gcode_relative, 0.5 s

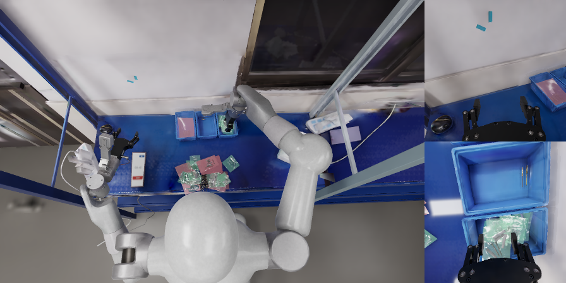R 551 -99 71, 5 18 -98, 100 -1 5, 48. L 463 333 197, 93 -23 -27, -24 -97 -1, 71. Camera 37 -11 1163, 36 -1 -93, -3 -100 0

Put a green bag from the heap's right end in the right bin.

T1 G91 G1 X1.0 Y-0.4 Z-5.7 A0.0 B-0.2 C0.3 S62.7
